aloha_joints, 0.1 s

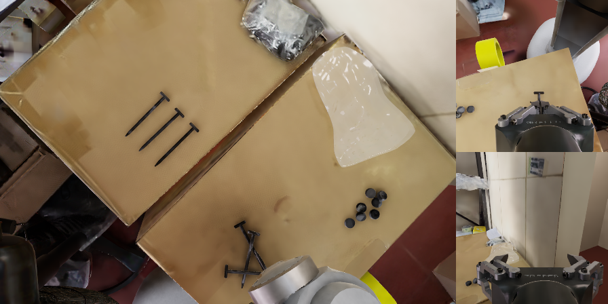R joints -104 59 70 135 42 -33 -22, 420 -334 205, 93 27 -25, 27 -96 0, 102. L joints 130 71 -83 -96 -42 -3 64, 365 -4 107, -24 -14 -96, -50 86 0, 3. Camera 596 150 729, -5 -12 -99, 1 -99 12
[2.266, 1.231, -1.447, -1.676, -0.739, -0.050, 1.115, 0.03, -1.822, 1.023, 1.230, 2.350, 0.736, -0.581, -0.390, 1.00]

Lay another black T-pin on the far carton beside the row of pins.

[2.276, 1.187, -1.417, -1.621, -0.754, -0.030, 1.120, 0.00, -1.822, 1.023, 1.230, 2.350, 0.736, -0.581, -0.390, 1.00]
